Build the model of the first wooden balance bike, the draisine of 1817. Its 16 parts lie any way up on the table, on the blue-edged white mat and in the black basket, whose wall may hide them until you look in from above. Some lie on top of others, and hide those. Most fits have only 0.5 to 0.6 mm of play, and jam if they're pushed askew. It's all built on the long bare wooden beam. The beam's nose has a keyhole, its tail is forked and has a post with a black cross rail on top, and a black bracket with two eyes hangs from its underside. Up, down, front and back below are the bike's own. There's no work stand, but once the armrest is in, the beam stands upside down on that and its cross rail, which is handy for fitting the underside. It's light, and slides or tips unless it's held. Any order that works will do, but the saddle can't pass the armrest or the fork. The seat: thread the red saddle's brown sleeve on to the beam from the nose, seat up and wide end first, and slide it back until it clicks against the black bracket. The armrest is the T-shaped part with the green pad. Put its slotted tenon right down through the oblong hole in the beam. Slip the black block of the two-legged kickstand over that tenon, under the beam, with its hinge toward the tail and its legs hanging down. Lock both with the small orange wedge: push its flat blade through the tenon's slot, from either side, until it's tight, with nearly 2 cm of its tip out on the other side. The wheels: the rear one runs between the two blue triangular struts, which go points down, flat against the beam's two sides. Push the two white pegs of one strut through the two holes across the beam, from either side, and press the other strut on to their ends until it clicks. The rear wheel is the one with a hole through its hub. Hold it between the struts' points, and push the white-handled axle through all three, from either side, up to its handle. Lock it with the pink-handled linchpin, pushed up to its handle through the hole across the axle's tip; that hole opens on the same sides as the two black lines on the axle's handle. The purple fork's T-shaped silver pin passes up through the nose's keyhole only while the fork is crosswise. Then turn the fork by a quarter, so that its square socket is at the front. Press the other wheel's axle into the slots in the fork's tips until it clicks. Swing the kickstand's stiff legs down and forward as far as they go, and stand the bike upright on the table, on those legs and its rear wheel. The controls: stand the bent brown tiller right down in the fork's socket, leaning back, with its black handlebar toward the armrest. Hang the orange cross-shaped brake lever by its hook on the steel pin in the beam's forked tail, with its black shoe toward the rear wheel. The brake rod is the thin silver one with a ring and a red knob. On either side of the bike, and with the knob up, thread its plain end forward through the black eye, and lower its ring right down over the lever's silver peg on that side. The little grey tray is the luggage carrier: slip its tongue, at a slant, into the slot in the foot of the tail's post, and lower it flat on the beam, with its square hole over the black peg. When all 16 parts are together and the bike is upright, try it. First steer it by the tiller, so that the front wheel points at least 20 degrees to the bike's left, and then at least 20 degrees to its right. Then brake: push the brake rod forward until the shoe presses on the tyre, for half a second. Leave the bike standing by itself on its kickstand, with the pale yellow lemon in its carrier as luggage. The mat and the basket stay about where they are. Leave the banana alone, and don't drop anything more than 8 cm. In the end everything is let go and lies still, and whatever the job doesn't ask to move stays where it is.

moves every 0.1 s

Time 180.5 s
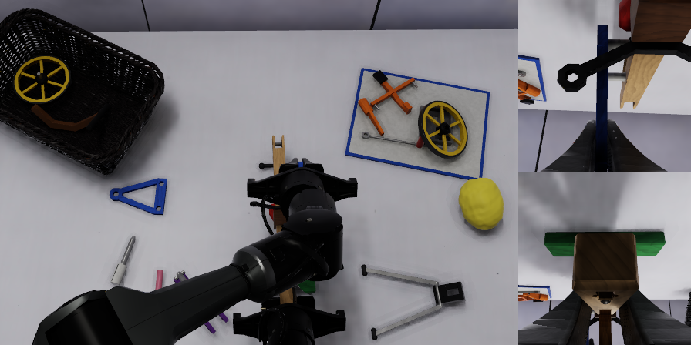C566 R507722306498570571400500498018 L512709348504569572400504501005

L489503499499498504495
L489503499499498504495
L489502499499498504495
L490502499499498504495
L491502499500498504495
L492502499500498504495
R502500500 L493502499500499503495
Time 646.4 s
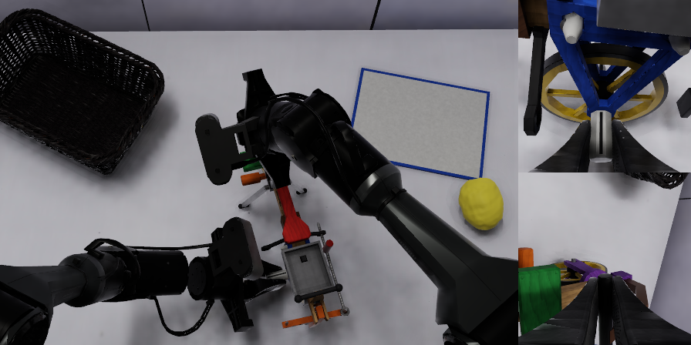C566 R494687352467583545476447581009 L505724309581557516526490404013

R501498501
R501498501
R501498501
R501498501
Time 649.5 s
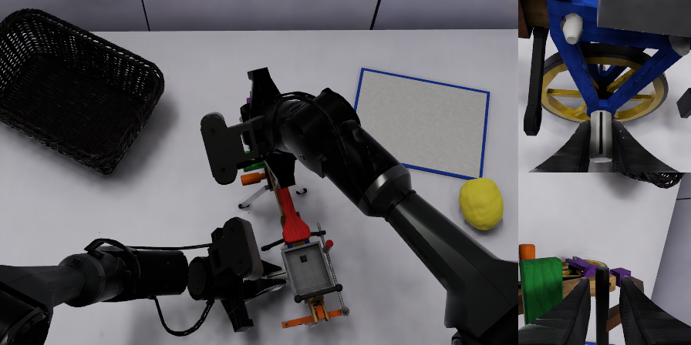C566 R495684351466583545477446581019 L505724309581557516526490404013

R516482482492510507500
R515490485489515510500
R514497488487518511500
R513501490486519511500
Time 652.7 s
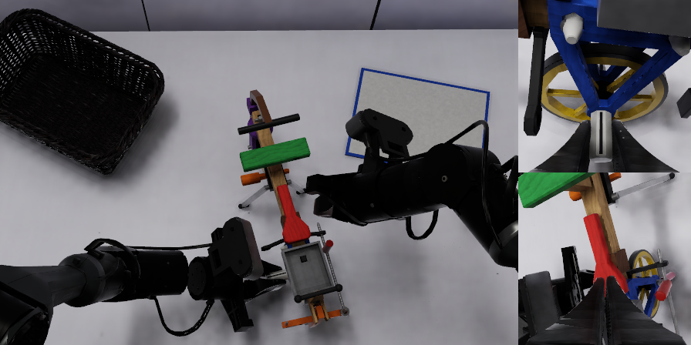C566 R518689324446582517583556493000 L505724309581557516526490404013

R509506495487520507500
R508506495487520507500
R508506495487520507500
R508506495487520506500
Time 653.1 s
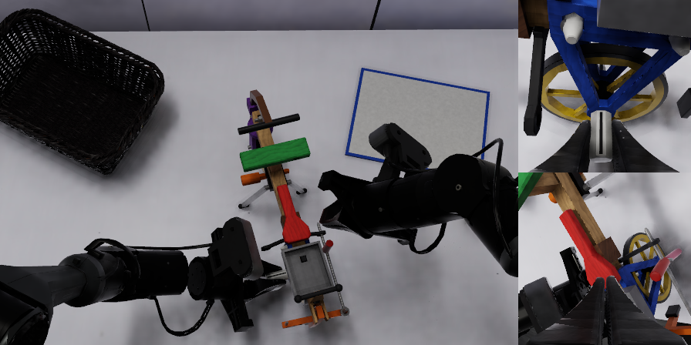C566 R520692321443581516574558467000 L505724309581557516526490404013

R509506495487520506500
R509506495487520506500
R509506494487520506500
R508506494487520506500
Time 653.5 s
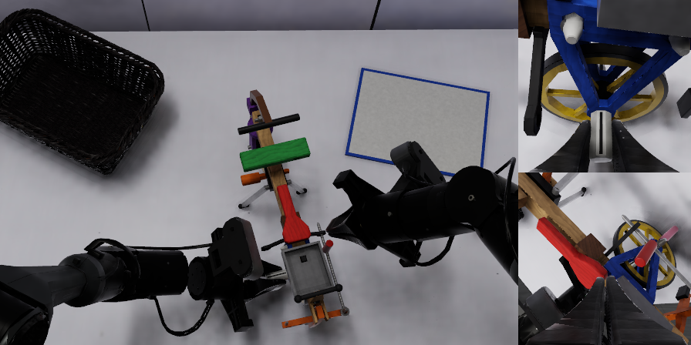C566 R522694318442580516559555441000 L505724309581557516526490404013

R508506494487521506500
R509507494487521506500
R509507494487520506500
R509507494487520506500
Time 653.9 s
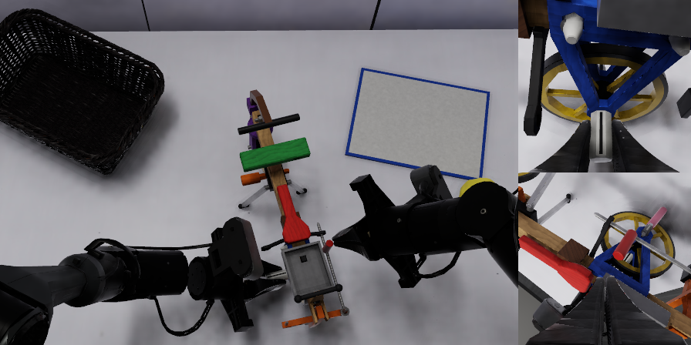C566 R524696316440578516543549424000 L505724309581557516526490404013

R509507494486520505500
R509507494486520505500
R509507494486520505500
R508507494487519505500
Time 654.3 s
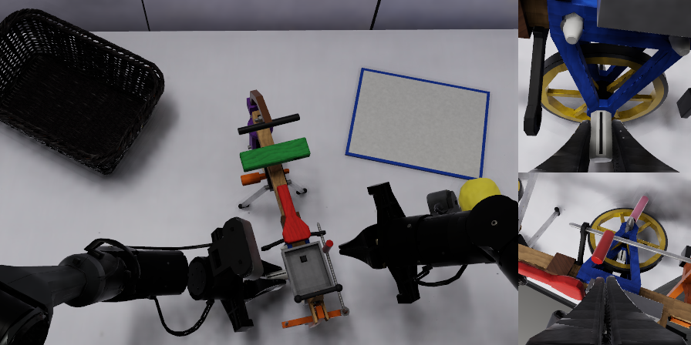C566 R526698313439577517523537410000 L505724309581557516526490404013

R507506494489517505500
R507505495491515504500
R507504496491513504500
R507505496491513503500
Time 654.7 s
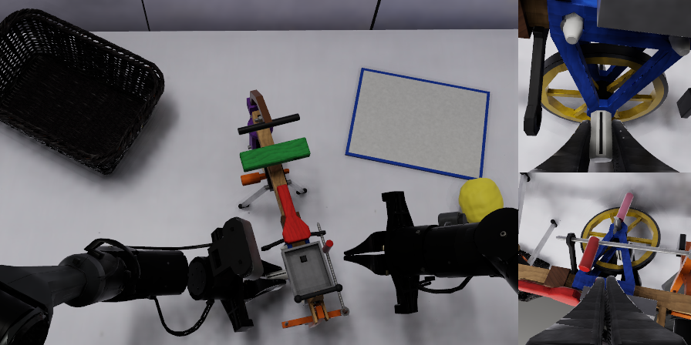C566 R528700311438576518506527404000 L505724309581557516526490404013

R506505495491513503500
R505504496494510502500
R504502499497506501500
R503501500499503500500
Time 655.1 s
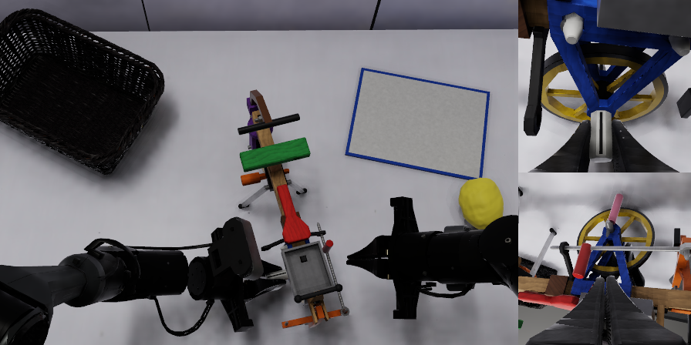C566 R529701310437576518497521402000 L505724309581557516526490404013

R502501500
R502501500
R502501501
hold
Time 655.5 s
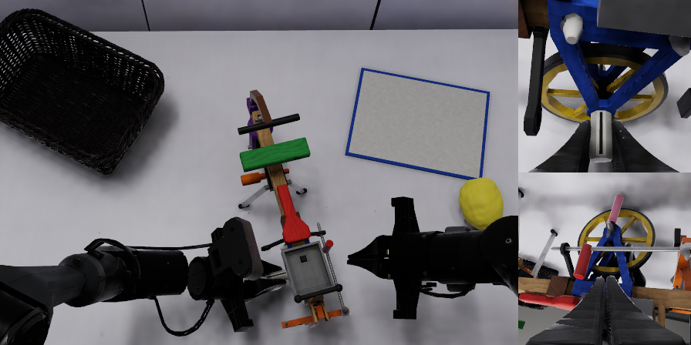C566 R529701310438576518497521402000 L505724309581557516526490404013

hold
hold
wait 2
R493508502
R486515504
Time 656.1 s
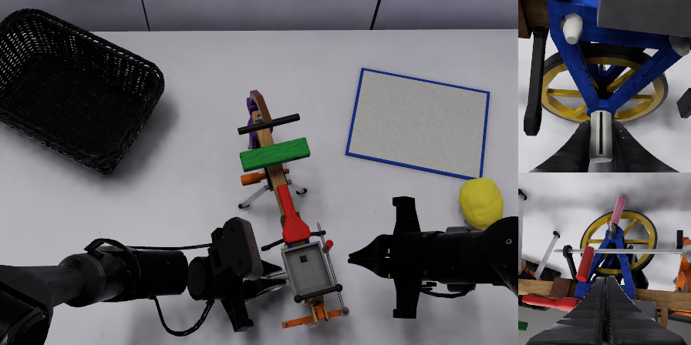C566 R529701311438576520495521402000 L505724309581557516526490404013

R482521506501499500500
R481523505
R485518503
R489513503
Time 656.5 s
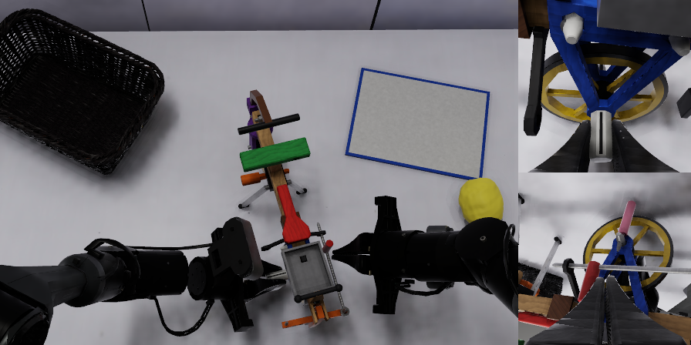C566 R524707314438576521494523403000 L505724309581557516526490404013

R491509504
R493506506
R493503509
R493500510
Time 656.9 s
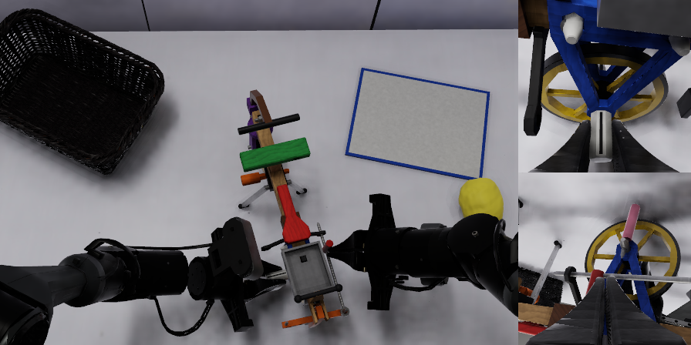C566 R523709315438576521494522403000 L505724309581557516526490404013

R493500510
R494501507
R494501506
R494502506
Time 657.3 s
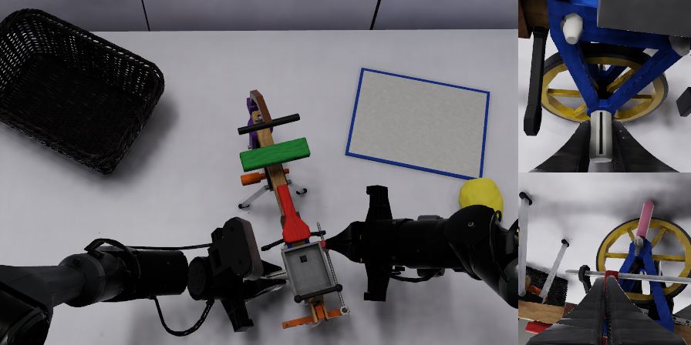C566 R523708318438576521494522403000 L505724309581557516526490404013

R495502506
R496502503
R496502500
R496502499
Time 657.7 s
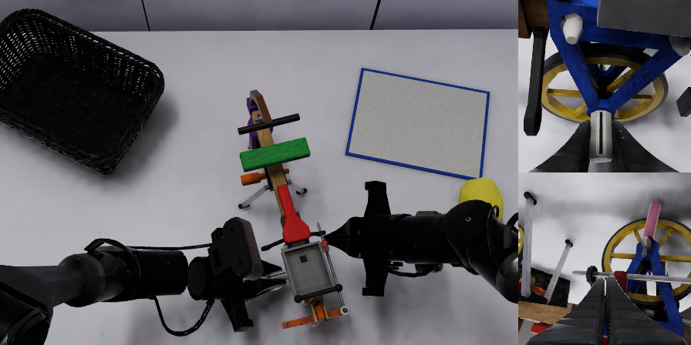C566 R522708319438576522494522403000 L505724309581557516526490404013

R496501499
R496501499
R497501499
R497501498
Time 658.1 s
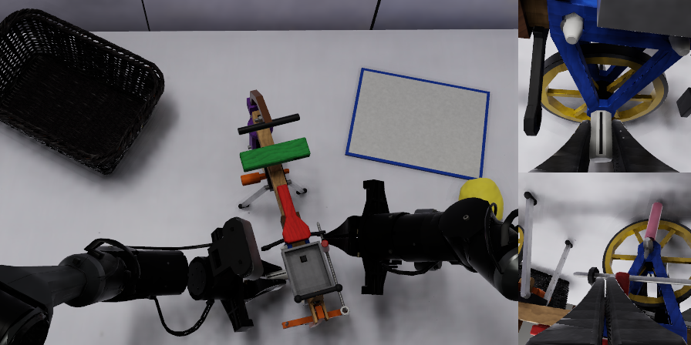C566 R522709320439576521495523403000 L505724309581557516526490404013

R498500498
R498500498
hold
hold
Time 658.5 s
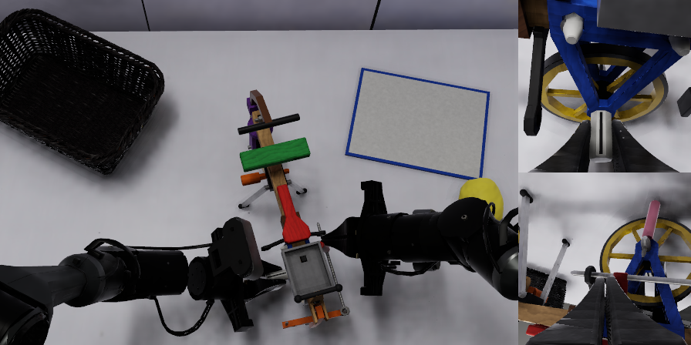C566 R521709319438576520496522403000 L505724309581557516526490404013

hold
hold
R506495502
R511489504
R513484501494495500526
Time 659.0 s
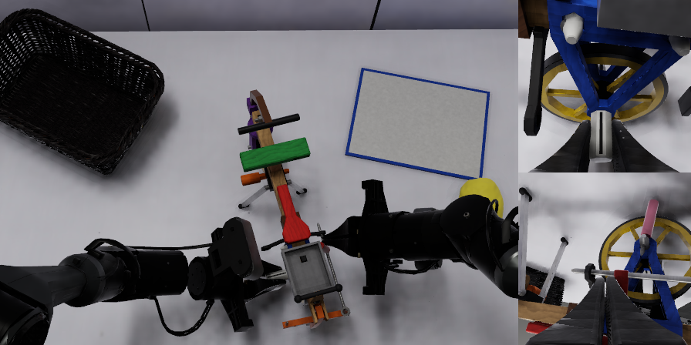C566 R522708319438576518498521402004 L505724309581557516526490404013

R514481498489491500526
R509484494484488500518
R505491490482487500500
R503497492487492500500
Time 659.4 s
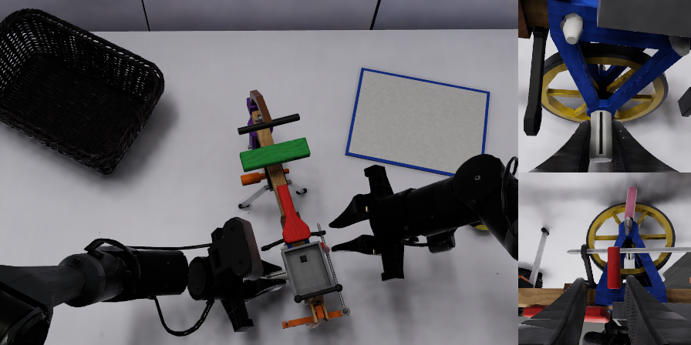C566 R524703318436577498511506401026 L505724310581557516526490404013

R503499495493497500500
R503500499
R503500501
R503500502
R503500502
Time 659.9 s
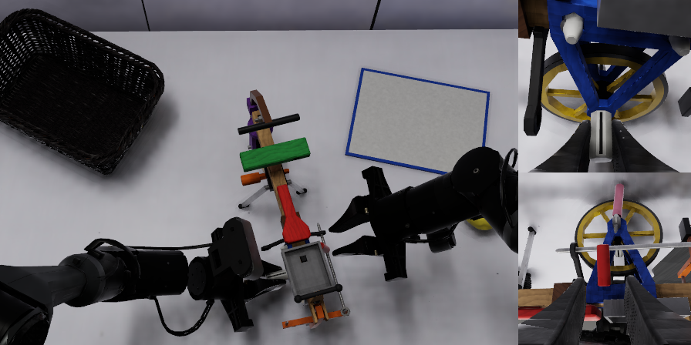C566 R524702317436576493513502401026 L505724310581557516526490404013

R503500502
hold
hold
hold
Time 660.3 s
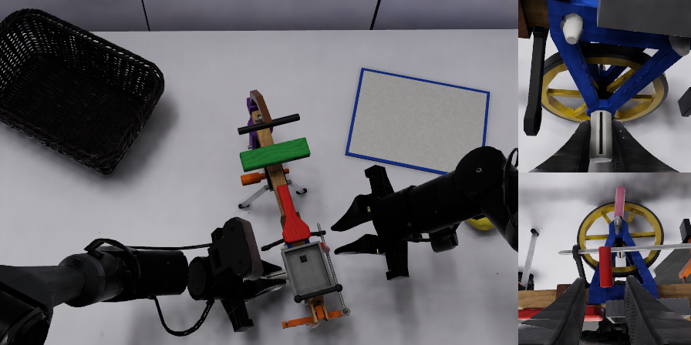C566 R525702317436576494512502401026 L505724310581557516526490404013

hold
R495504499500498501500
R491507498500497501500
R490507498501497501500
R489505498502497502500
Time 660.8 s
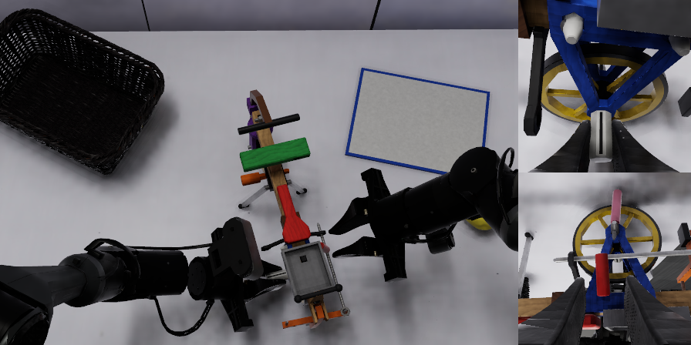C566 R524704317436576492514501401026 L505724310581557516526490404013

R489505499502498502500
R489506500
R492506500
R492506500
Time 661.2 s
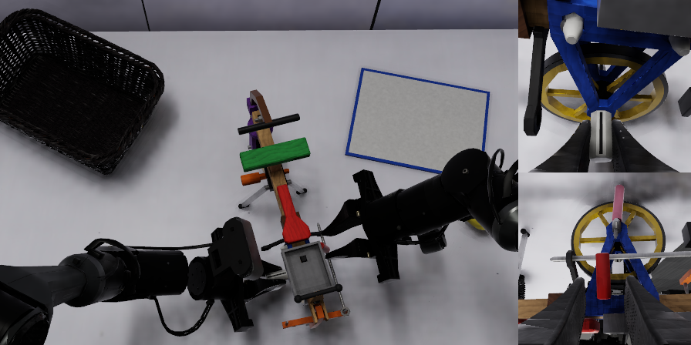C566 R522706317435576491516502401026 L505724310581557516526490404013

R492507500
R492507499
R494506498501500500494
R495504499501500500494
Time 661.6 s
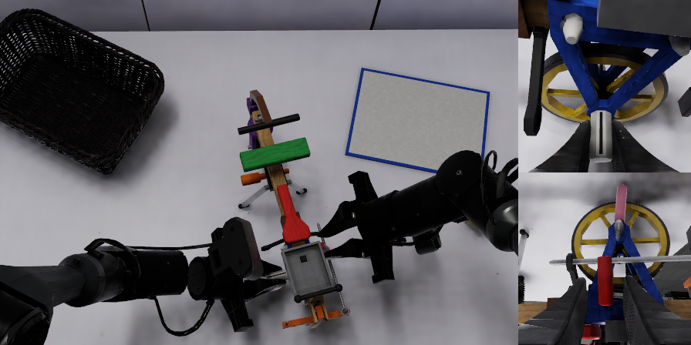C566 R520707317435576491516502401022 L505724310581557516526490404013

R496503499501500500488
R497503499501500501489
R497502499501500501491
R497502499501501500494
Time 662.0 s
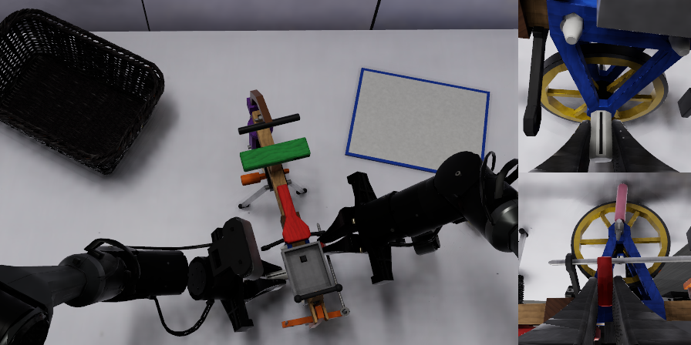C566 R520707317435575491516502401009 L505724310581557516526490404013

R498502499500501500495
R498502499500500500495
R499502499500500500495
R500502499500500500504
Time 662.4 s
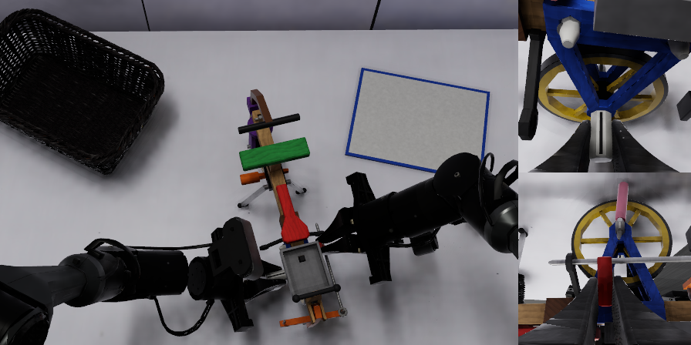C566 R520707317435575492515503401009 L505724310581557516526490404013

hold
hold
hold
hold
R501500501499500503500
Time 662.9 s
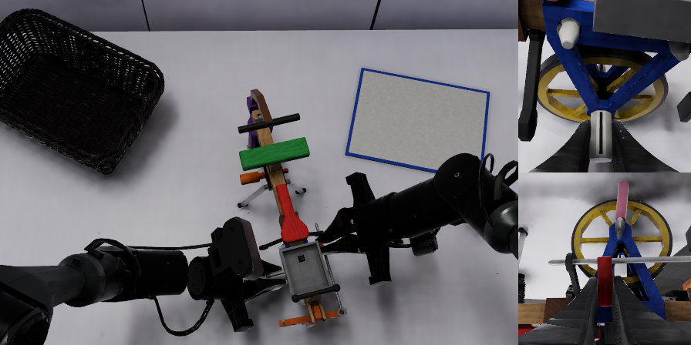C566 R519707317434575492515503401009 L505724310581557516526490404013

R503500503498500507500
R504500504497500510500
R504499504496500512500
R503499507497500512500
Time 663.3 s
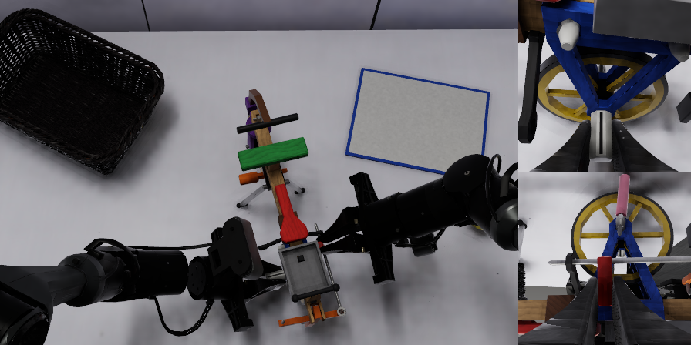C566 R520707317426567490516502401009 L505724310581557516526490404013

R502499509497500511500
R500499511498500507500
R499499512498500504500
R499499512
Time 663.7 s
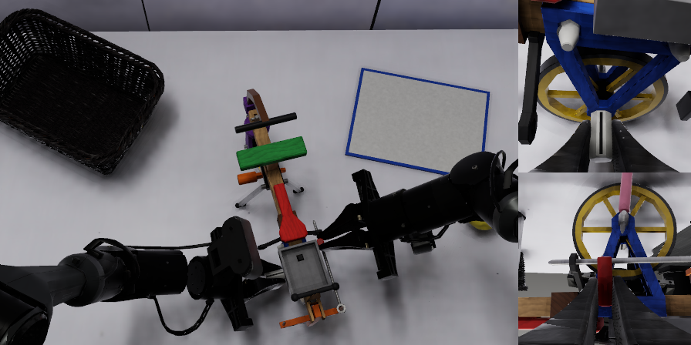C566 R520707318423562487517501401009 L505724310581557517527490404013

R500500510
R501500508
R502500507
R502500507
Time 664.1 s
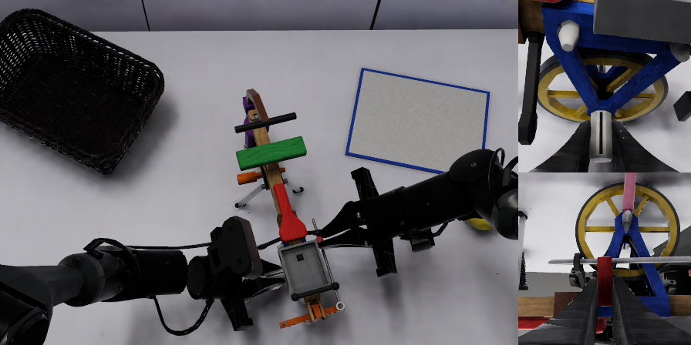C566 R520707319422562487517501402009 L505724310581557517527490404013

R501500507
R501500506
R501500504
R501500503
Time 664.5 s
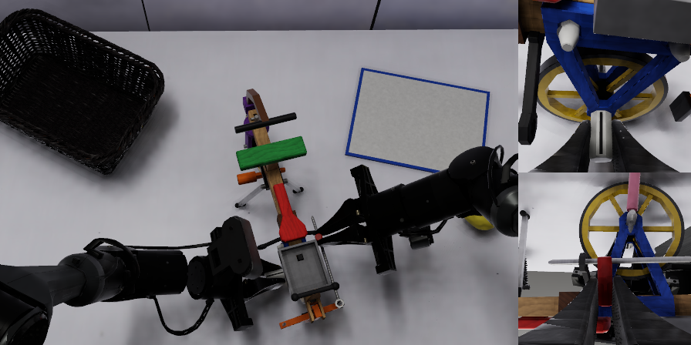C566 R519707320422561487517501401009 L505724310581557517527490404013

R501500502
R501500502
R501500502
R501500502
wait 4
R500500502
R499500503
R499500504
R498500505
